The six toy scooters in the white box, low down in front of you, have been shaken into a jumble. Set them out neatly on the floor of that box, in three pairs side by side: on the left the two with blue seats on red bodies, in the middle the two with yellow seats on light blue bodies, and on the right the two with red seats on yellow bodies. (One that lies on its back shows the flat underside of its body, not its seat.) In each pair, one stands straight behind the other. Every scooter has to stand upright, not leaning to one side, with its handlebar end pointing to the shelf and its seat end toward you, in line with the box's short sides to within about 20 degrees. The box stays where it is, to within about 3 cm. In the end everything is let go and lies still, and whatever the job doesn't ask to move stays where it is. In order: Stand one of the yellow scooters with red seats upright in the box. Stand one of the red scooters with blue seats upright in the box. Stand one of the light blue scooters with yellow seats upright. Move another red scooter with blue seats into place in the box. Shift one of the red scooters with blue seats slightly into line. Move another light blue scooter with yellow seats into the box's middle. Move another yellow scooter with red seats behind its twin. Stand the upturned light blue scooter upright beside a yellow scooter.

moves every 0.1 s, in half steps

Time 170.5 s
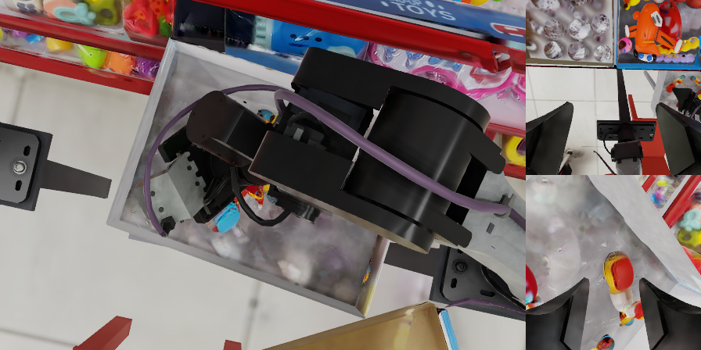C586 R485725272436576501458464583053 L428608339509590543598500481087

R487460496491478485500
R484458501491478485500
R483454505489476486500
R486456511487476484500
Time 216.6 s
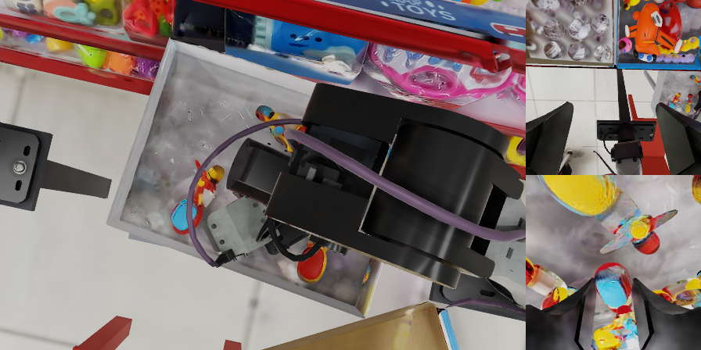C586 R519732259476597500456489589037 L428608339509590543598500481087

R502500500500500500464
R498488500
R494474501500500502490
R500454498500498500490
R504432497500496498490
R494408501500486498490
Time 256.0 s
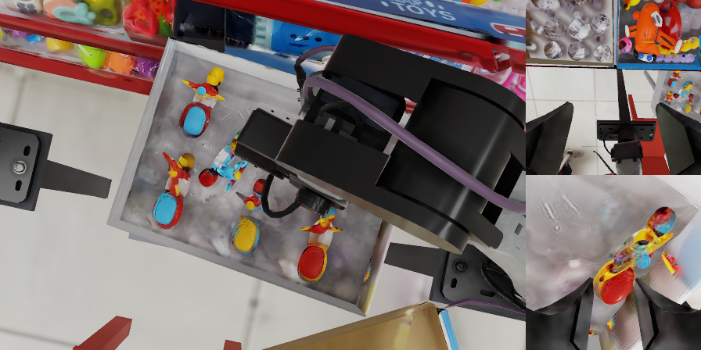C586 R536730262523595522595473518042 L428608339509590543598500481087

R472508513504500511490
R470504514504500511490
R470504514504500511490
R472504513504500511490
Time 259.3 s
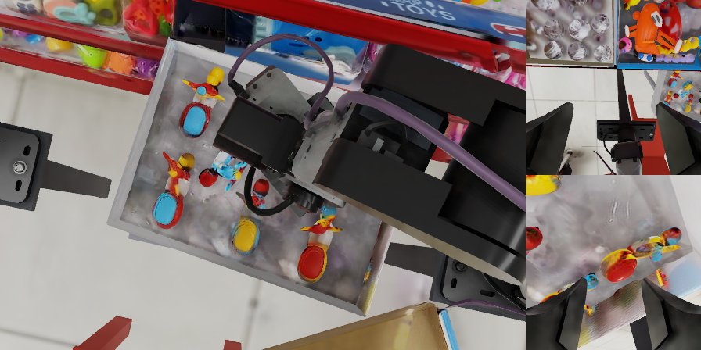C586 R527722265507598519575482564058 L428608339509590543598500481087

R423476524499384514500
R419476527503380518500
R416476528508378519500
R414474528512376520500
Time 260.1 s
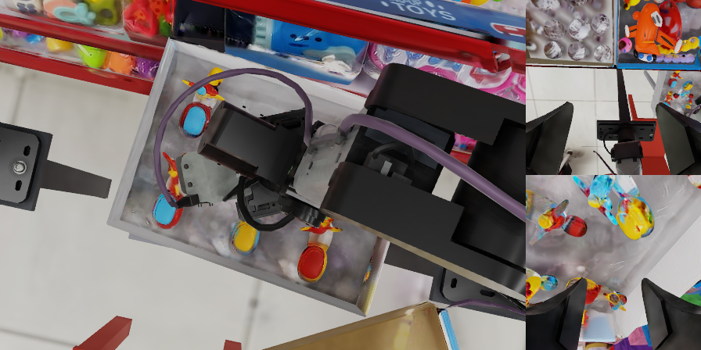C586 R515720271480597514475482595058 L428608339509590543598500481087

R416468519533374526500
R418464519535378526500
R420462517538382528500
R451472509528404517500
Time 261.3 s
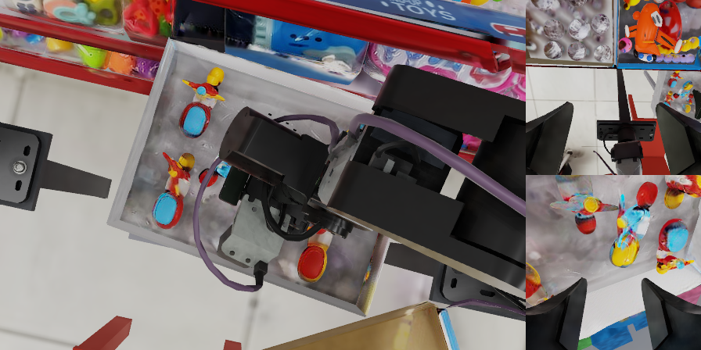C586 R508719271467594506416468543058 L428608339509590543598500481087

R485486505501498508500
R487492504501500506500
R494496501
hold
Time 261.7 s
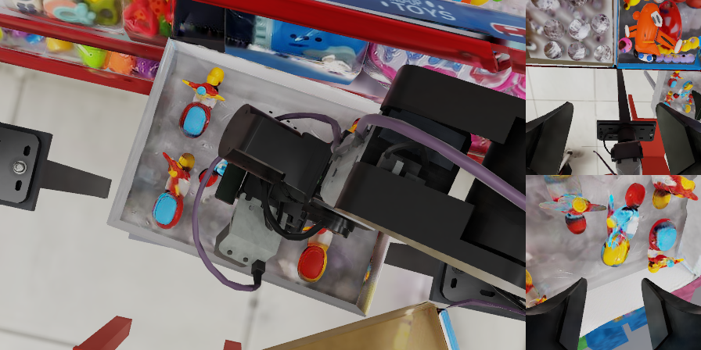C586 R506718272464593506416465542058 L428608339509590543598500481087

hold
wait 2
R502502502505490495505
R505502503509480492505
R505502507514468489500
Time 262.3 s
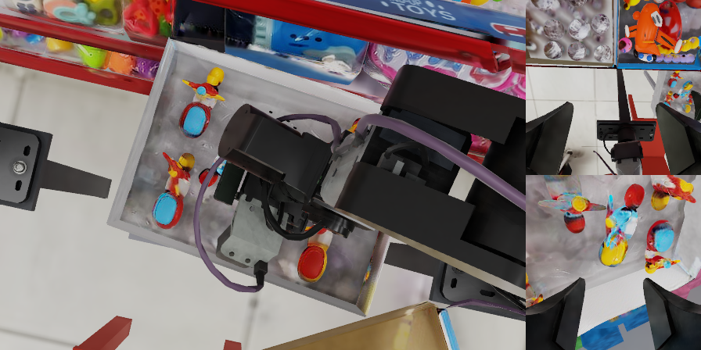C586 R506717272464593506414465537062 L428608339509590543598500481087

R508504511516460487500
R506502513516466489500
R503502514515474491500
R496514511509486494500
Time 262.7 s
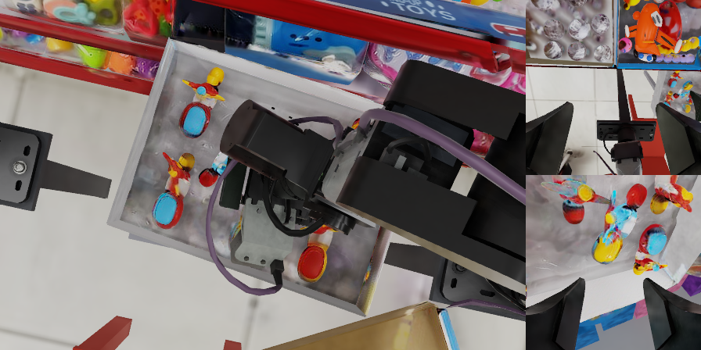C586 R505717274464593507409464522062 L428608339509590543598500481087

R492530512507494495500
R486550513505498495500
R482570511503500495500
R487572508503500493500
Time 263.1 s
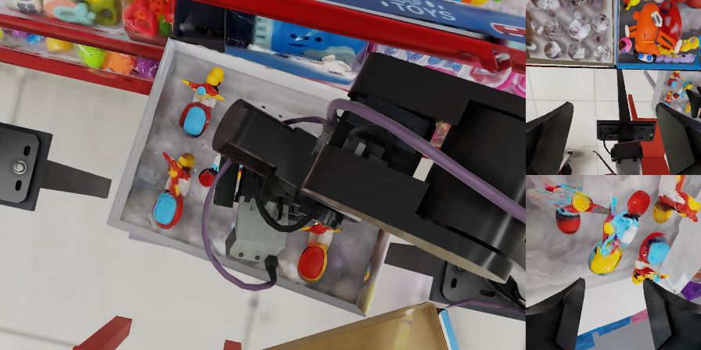C586 R503723275465593507409464520062 L428608339509590543598500481087

R489564506503500495500
R493550505503500493500
R498544502503500493500
R504532501503500493500
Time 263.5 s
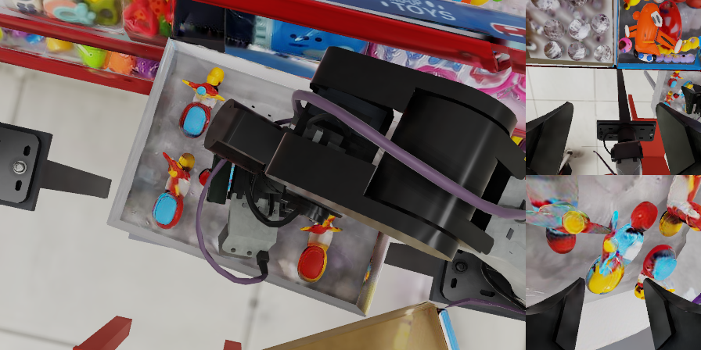C586 R501728276465593507409464520062 L428608339509590543598500481087

R508528499503500491500
R510524498503500491500
R510524498503500491500
R511524496503500491500
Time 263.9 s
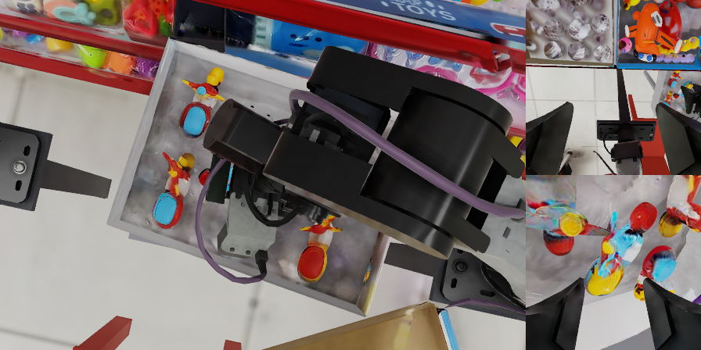C586 R500728276465593507409464520062 L428608339509590543598500481087

R511524496503500491500
R509520496501500494500
R506510497
hold
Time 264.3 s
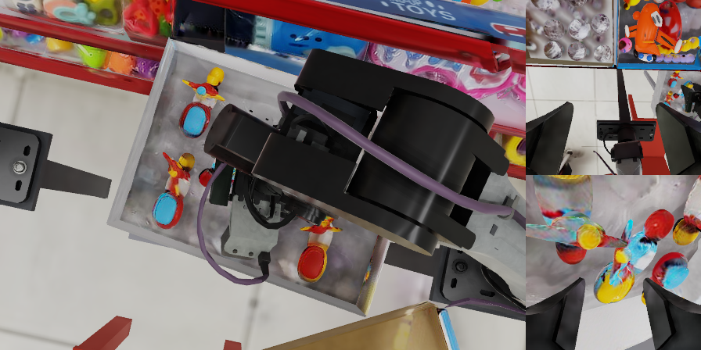C586 R502731275468594507408467520062 L428608339509590543598500481087

hold
hold
hold
R500500500500500500460
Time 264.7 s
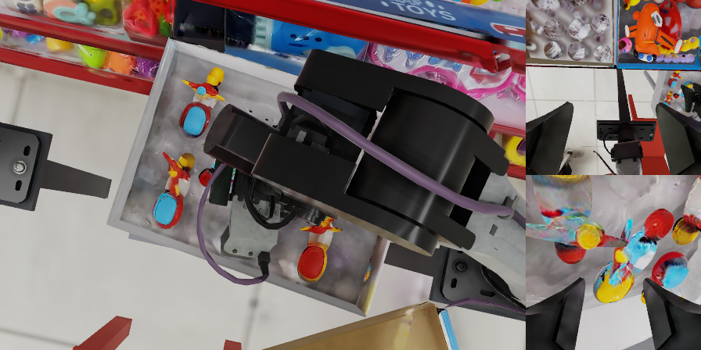C586 R502731276468594508408467520055 L428608339509590543598500481087

R500500500500500500460
R500500500500500500460
R500500500500500500461
R500500500500500500461
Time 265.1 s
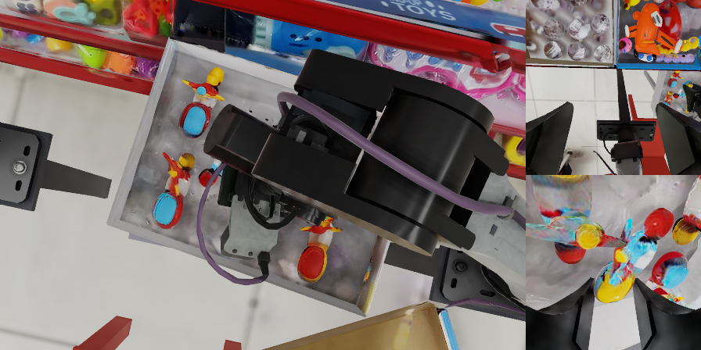C586 R502731276468594508408467520040 L428608339509590543598500481087

R500500500500500500461
R491486504503500504490
R481470508504500509490
R481450509504500509490
R483430509504502509490
R484426511504510509490
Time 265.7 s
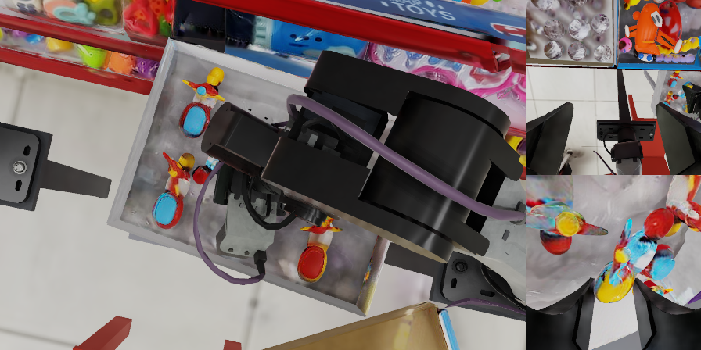C586 R499726277463593510409462519040 L428608339509590543598500481087

R492438512501518508490
R507462505493538507490
R516476499485558507490
R516478499482572511490
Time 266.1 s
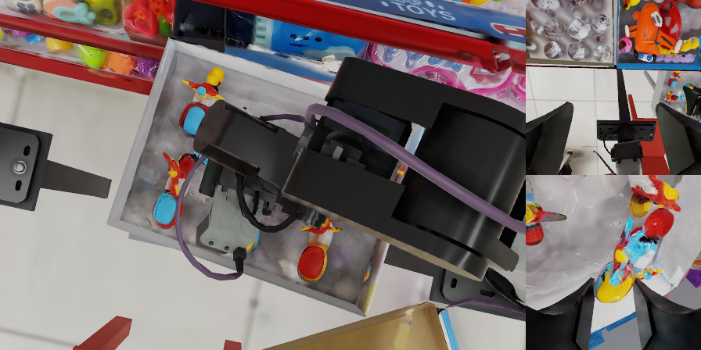C586 R498722278461591514416459535040 L428608339509590543598500481087

R512474500479580516490
R511472502479588520490
R509470504478592524490
R507470505476594527490
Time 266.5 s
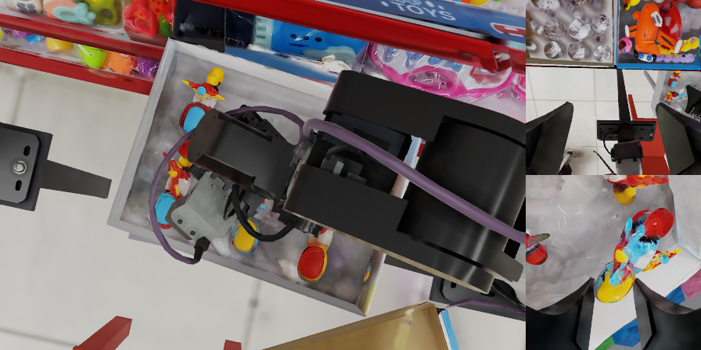C586 R500722277462591520439460568040 L428608339509590543598500481087

R503470506477596531490
R501468506478598535490
R499468506479600538490
R497466507477602543490
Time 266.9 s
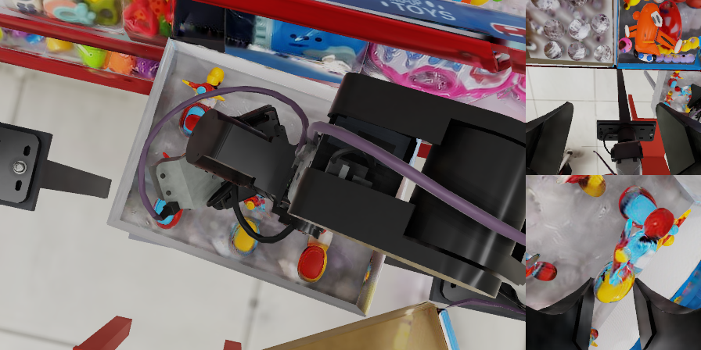C586 R503721276463589527481465592040 L428608339509590543598500481087

R496466509478604547490
R494464511477606551490
R492462514477606555490
R491460516478606559490
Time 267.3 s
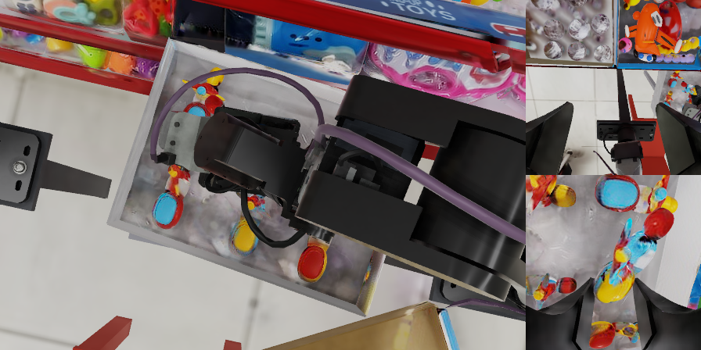C586 R504721274463586534531477592040 L428608339509590543598500481087

R489460520477608561490
R490458524477610565490
R491456526478610569490
R490456524478606569490
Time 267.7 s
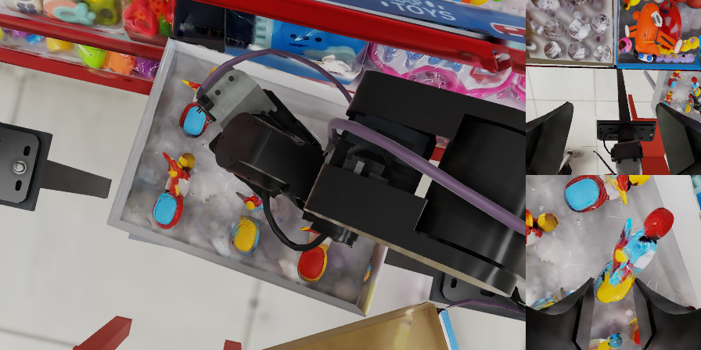C586 R507720273463583542575500567040 L428608339509590543598500481087

R488456525478602569490
R503470514481586552490
R521486502482568534490
R519488505487546521490
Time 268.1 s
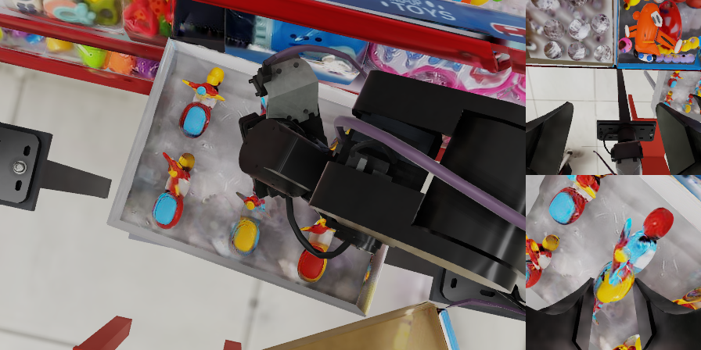C586 R509720271464581546592521533040 L428608339509590543598500481087

R510488510494530513490
R501486516500518510490
R503486516503514508490
R503486518503510506490
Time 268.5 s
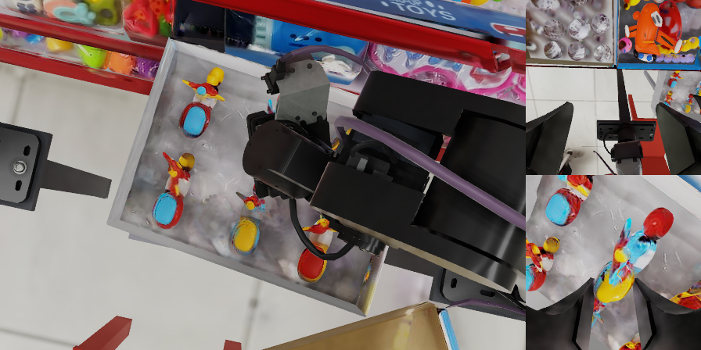C586 R509720271465582546593525526040 L428608339509590543598500481087

R503486518505510505490
R503486514505508503490
R498486511503504504490
R493488507
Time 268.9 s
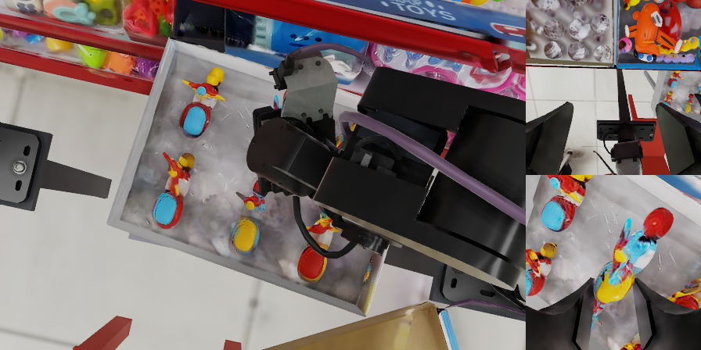C586 R510719272467581548594525523040 L428608339509590543598500481087

R493490505
R496496501
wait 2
R497512494496498503490
R494524491491498504490
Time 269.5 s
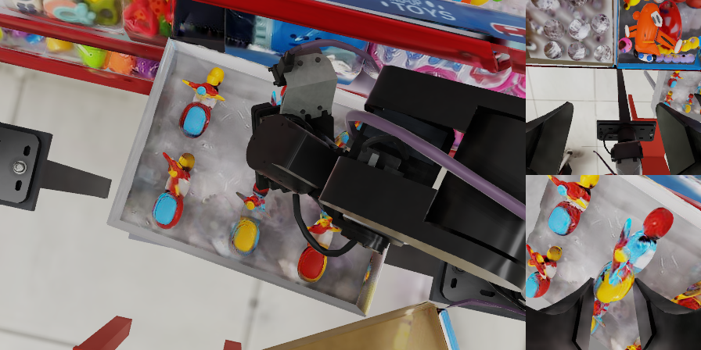C586 R509718273465580549594527523040 L428608339509590543598500481087

R495542493488498502490
R499564492486498501490
R499568492487498498490
R497560494492498499490
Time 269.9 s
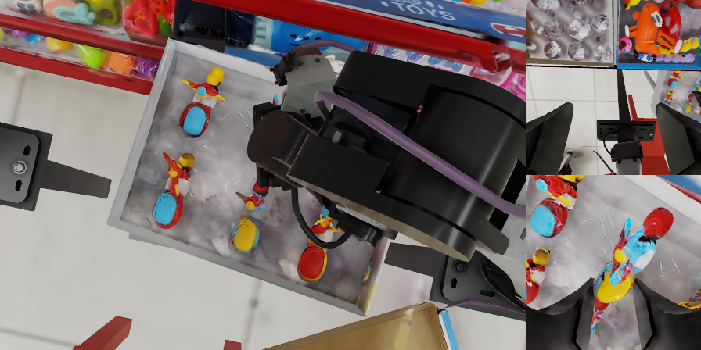C586 R510725273467582546594526521040 L428608339509590543598500481087

R497546492
R500540490494498499490
R502530489494498499490
R499524492494498499490
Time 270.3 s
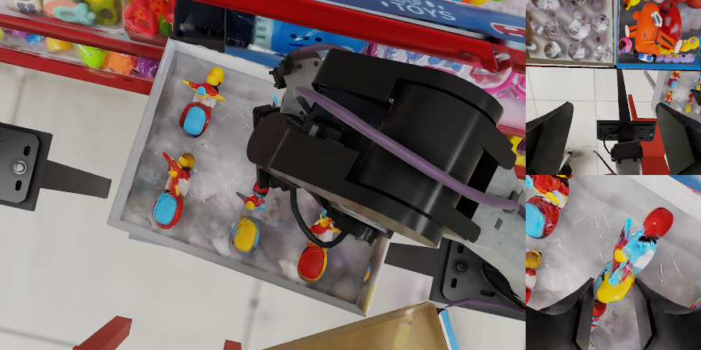C586 R510728273467582546594526521040 L428608339509590543598500481087

R499520492494498499490
R500522490494498499490
R504522489493498497490
R504522489493498497490
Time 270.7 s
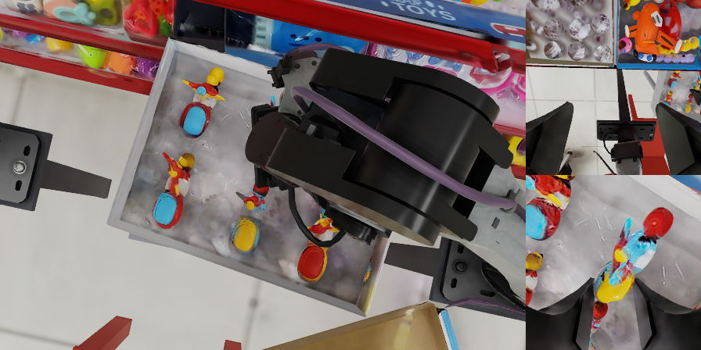C586 R510729273467582546594527521040 L428608339509590543598500481087

R504518489493498497490
R503512491
R501506496
R504504497
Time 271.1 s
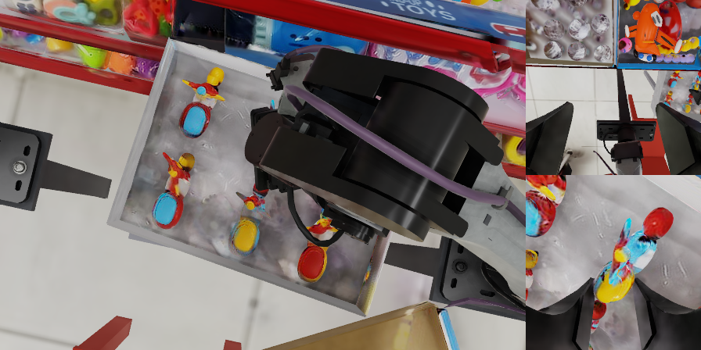C586 R510730272466583544594527521040 L428608339509590543598500481087

R504502497
R504502499
R504502497
R504502497
R504502499
R504502499
R504502499
R504502499
R504502499
R504502499500500498514
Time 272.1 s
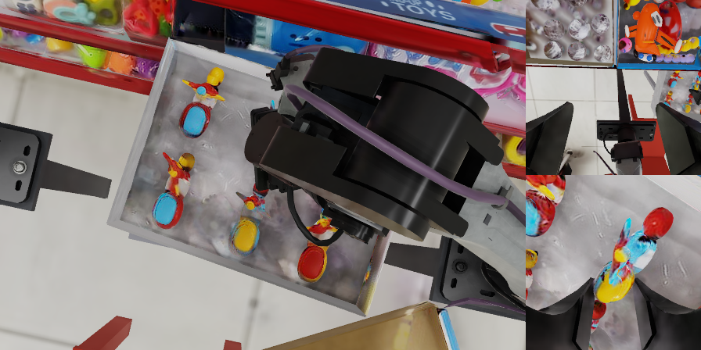C586 R510731272467584544594527521040 L428608339509590543598500481087

R502500500500500500513
R502500500502500500512
hold
hold
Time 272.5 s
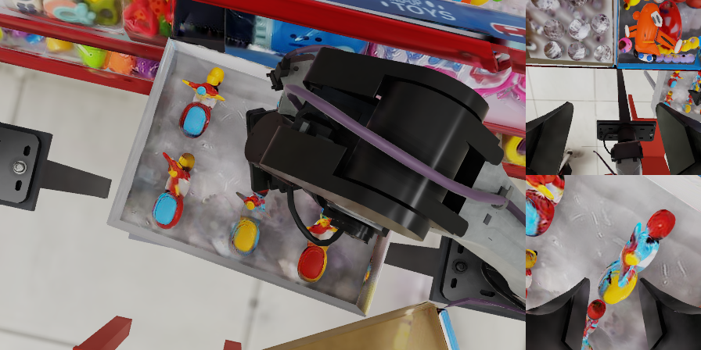C586 R510731272467584544594527521052 L428608339509590543598500481087

hold
R496482503503498504500
R491464508503498508500
R501444506503498504500
R509426506502498502500
R495412505502494500500
R486412499499490496500
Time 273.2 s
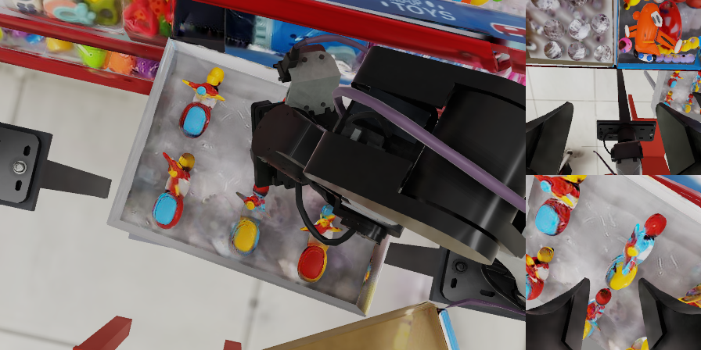C586 R510720273465582545594528520052 L428608339509590543598500481087

R469402483499484492500
R458390471498480488500
R456372457497474486535
R468362449497474482535
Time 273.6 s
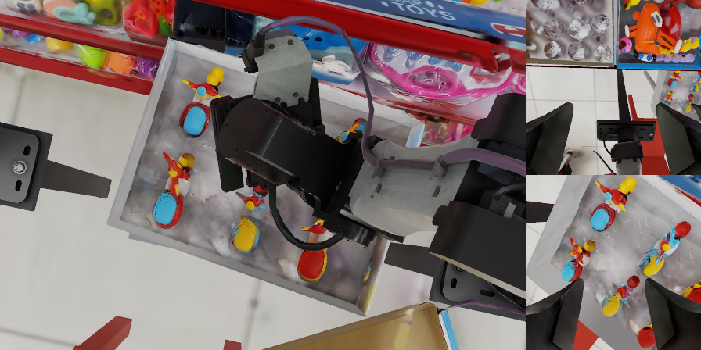C586 R500701271461581543591529529076 L428608339509590543598500481087

R510360455498478476520
R542362464497482470500
R586372494496490464500
R615376516494494458500
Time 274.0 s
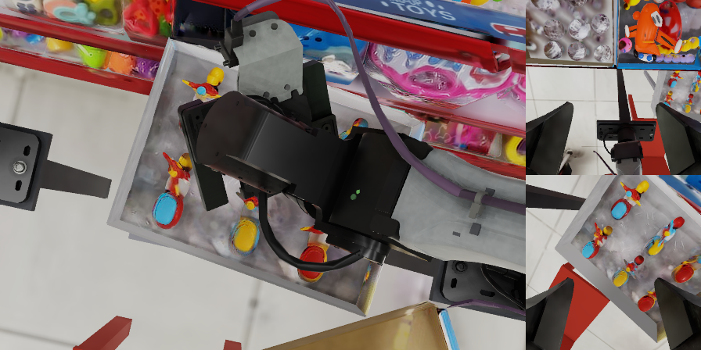C586 R502678269463584541591523535087 L428608339509590543598500481087

R647394538490502457500
R665406547486506456500
R678422539478508459500
R678430531475508464500
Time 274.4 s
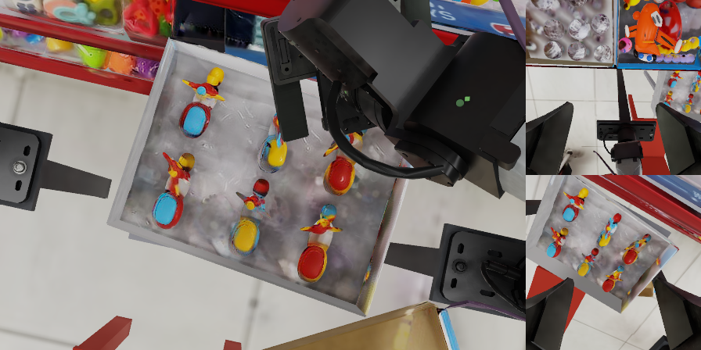C586 R525663282484590540597508522087 L428608339509590543598500481087

R678436516470508471500
R672436505469508477500
R664436484469508485500
R657434469468508492500
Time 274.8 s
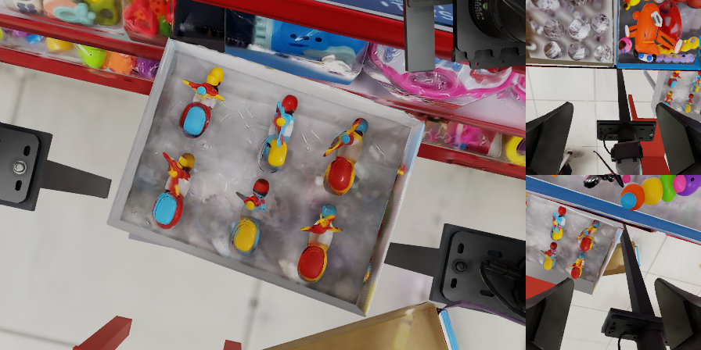C586 R553655289500596529600498505087 L428608339509590543598500481087

R639434448469506497500
R623434437472506503500
R586442434477500506500
R560450436481496508500
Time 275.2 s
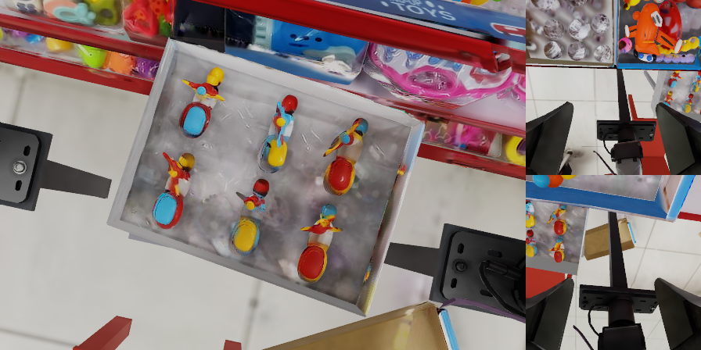C586 R575648285504599517600497493087 L428608339509590543598500481087

R523464449489490506500
R503474463493488507500
R493478473497490507500
R492480479499492506500
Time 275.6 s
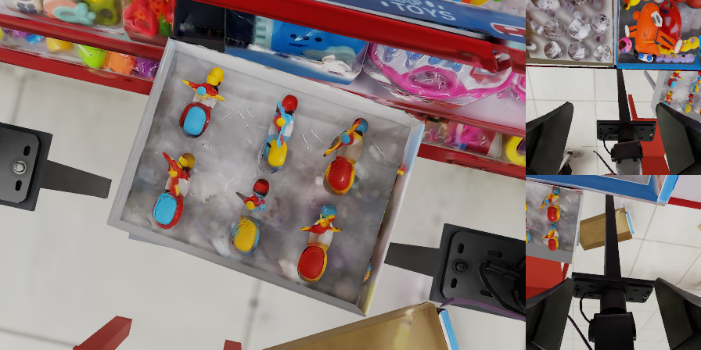C586 R577647281503599512600498495087 L428608339509590543598500481087

R493480483501494504500
R493480485503496504500
R494482489
R497488492
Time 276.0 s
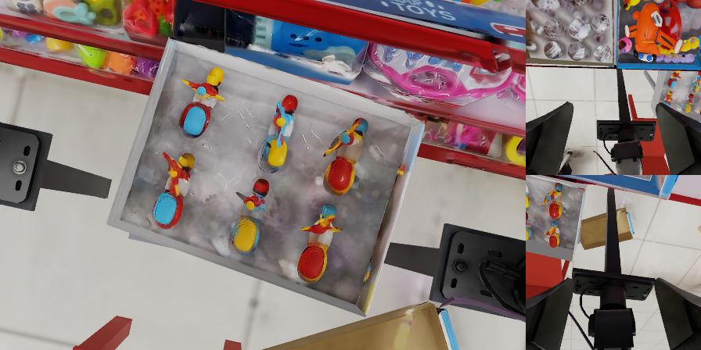C586 R576644280501599513600499497087 L428608339509590543598500481087

R497496494
hold
hold
hold
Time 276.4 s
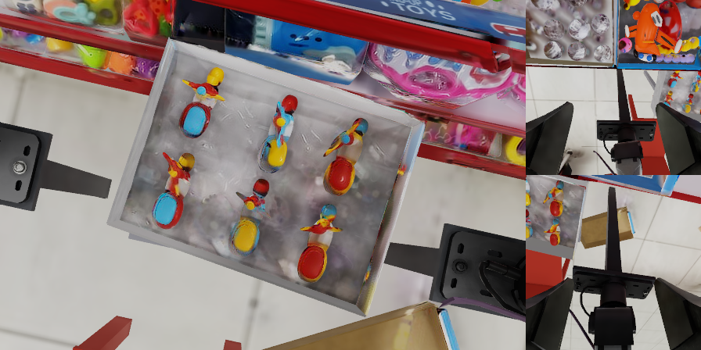C586 R576644279501599513600500497087 L428608339509590543598500481087

hold
hold
hold
hold
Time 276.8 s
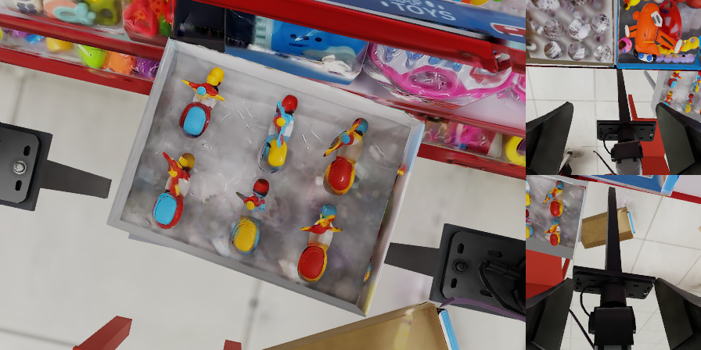C586 R576644279501599513600500497087 L428608339509590543598500481087

hold
hold
hold
hold
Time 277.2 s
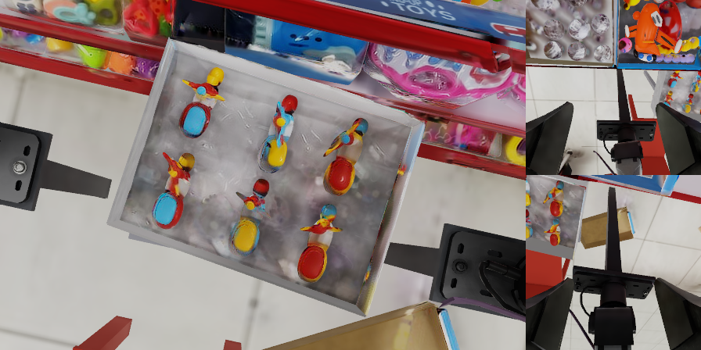C586 R576644279501599513600500497087 L428608339509590543598500481087

hold
hold
hold
hold
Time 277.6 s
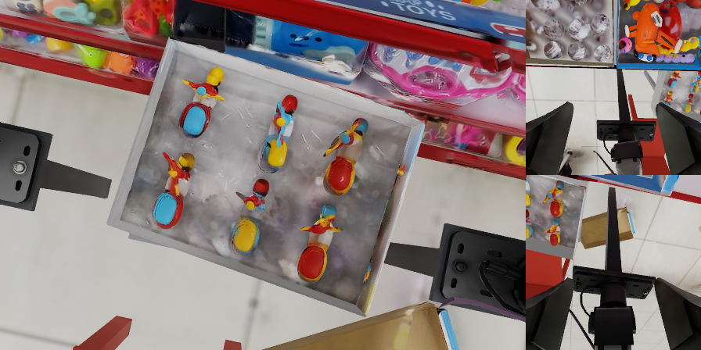C586 R576644279501599513600500497087 L428608339509590543598500481087

done
